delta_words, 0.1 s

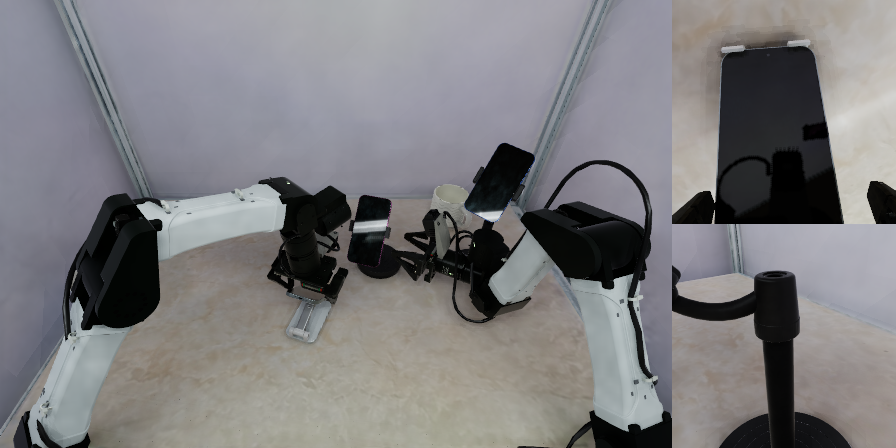R 154 573 606, -84 4 54, 55 1 84, 66. L -51 572 472, 8 99 10, 92 -4 -39, 92. Camera 661, 0 64 77, 100 0 0

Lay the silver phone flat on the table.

R right 0 tipaway 0 close 1 L left 6 down 5 near 3 tipnear 1 ccw 1 tipleft 2
